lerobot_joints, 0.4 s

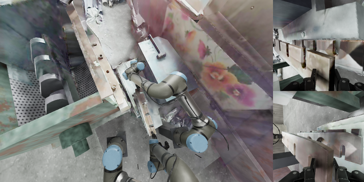R joints -56 -162 -52 -108 111 -79, 515 22 -144, -80 -8 -59, 57 15 -81, 34. L joints -184 -141 -134 -14 136 -25, 32 -62 -152, 73 13 -66, -65 -13 -75, 36. Camera 219 144 895, 26 -9 -96, -12 -99 6
{"right_j1.pos": -56.1, "right_j2.pos": -161.7, "right_j3.pos": -52.1, "right_j4.pos": -107.7, "right_j5.pos": 111.0, "right_j6.pos": -78.7, "right_grip.pos": 39, "left_j1.pos": -184.4, "left_j2.pos": -140.8, "left_j3.pos": -133.6, "left_j4.pos": -14.4, "left_j5.pos": 136.2, "left_j6.pos": -24.7, "left_grip.pos": 42}

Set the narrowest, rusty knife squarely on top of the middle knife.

{"right_j1.pos": -54.9, "right_j2.pos": -164.5, "right_j3.pos": -50.3, "right_j4.pos": -107.9, "right_j5.pos": 110.7, "right_j6.pos": -79.5, "right_grip.pos": 2, "left_j1.pos": -184.4, "left_j2.pos": -143.0, "left_j3.pos": -130.5, "left_j4.pos": -17.4, "left_j5.pos": 135.3, "left_j6.pos": -27.3, "left_grip.pos": 3}
